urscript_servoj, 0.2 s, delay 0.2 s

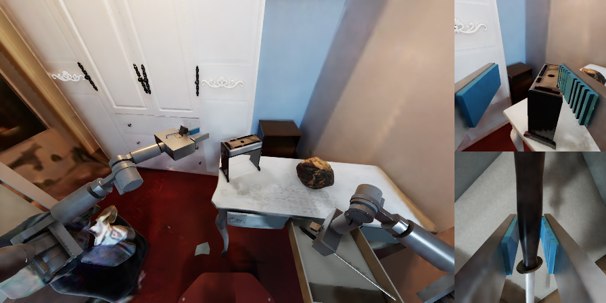R joints 133 -54 39 100 -134 99 0, 291 -375 -13, 14 -8 -99, 70 -70 15, 20. L joints -124 -69 139 -103 -18 26 -21, 582 111 318, 71 -70 -10, -70 -71 0, 55. Torso joints 100. Base. Camera 58 1 648, 77 0 -63, 0 -100 0
servoj([2.3213, -0.9340, 0.6885, 1.7506, -2.3353, 1.7357, 0.0001]) # right
rq_move(186) # right
servoj([-2.1696, -1.2080, 2.4284, -1.8039, -0.3171, 0.4556, -0.3751]) # left
rq_move(64) # left
set_torso([0.100])
set_base([0.000, 0.000, 0.0000])

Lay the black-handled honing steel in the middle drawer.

servoj([2.2801, -0.9338, 0.6743, 1.7106, -2.3654, 1.6570, -0.0178]) # right
rq_move(255) # right
